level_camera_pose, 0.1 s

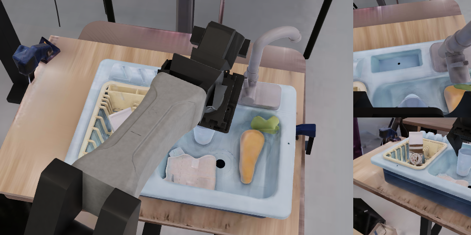R 50 692 410, 16 86 48, 95 0 -32, 45. Camera 786, 0 85 52, 100 0 0
R512673352516586548595500468045

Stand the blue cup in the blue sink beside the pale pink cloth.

R512674353518585549594499467038
